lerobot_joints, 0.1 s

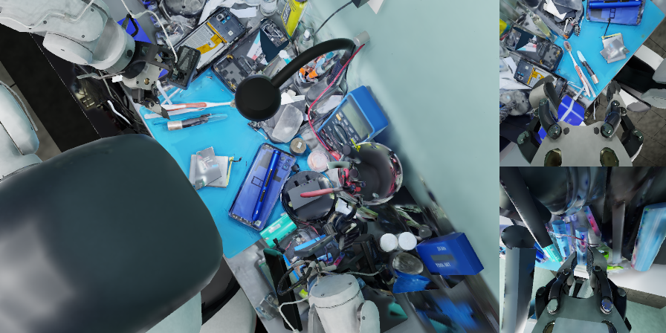R joints -59 -30 35 -119 6 55 46, 285 -169 28, 8 30 -95, -19 -93 -31, 17. L joints 92 16 -55 -135 27 -4 -10, 263 252 130, 33 -47 -82, -82 -58 0, 90. Camera 190 -96 1269, 9 13 -99, 82 -58 0
{"right_j1.pos": -58.9, "right_j2.pos": -29.9, "right_j3.pos": 35.0, "right_j4.pos": -119.3, "right_j5.pos": 6.2, "right_j6.pos": 54.7, "right_j7.pos": 46.1, "right_grip.pos": 14, "left_j1.pos": 91.8, "left_j2.pos": 16.1, "left_j3.pos": -55.4, "left_j4.pos": -134.5, "left_j5.pos": 26.7, "left_j6.pos": -4.4, "left_j7.pos": -10.3, "left_grip.pos": 75}

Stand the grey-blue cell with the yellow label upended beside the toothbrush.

{"right_j1.pos": -53.3, "right_j2.pos": -27.1, "right_j3.pos": 32.6, "right_j4.pos": -119.7, "right_j5.pos": 3.4, "right_j6.pos": 50.3, "right_j7.pos": 54.3, "right_grip.pos": 3, "left_j1.pos": 91.8, "left_j2.pos": 16.1, "left_j3.pos": -55.4, "left_j4.pos": -134.5, "left_j5.pos": 26.7, "left_j6.pos": -4.4, "left_j7.pos": -10.3, "left_grip.pos": 75}
